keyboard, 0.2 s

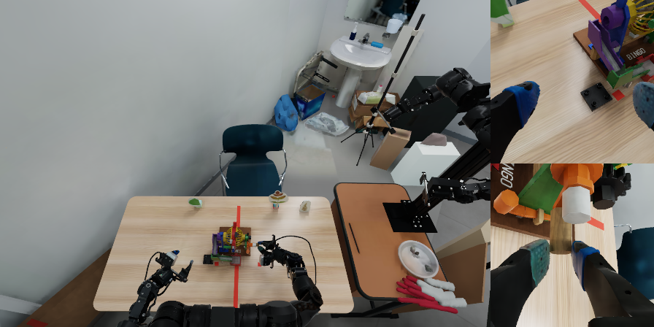R 60 1174 421, -74 41 53, 3 -77 64, 15. L -272 1080 335, 47 44 76, 85 -1 -52, 75. Camera 1273, -1 78 62, 100 1 0

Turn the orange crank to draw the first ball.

R> a1 f1 s5 x15
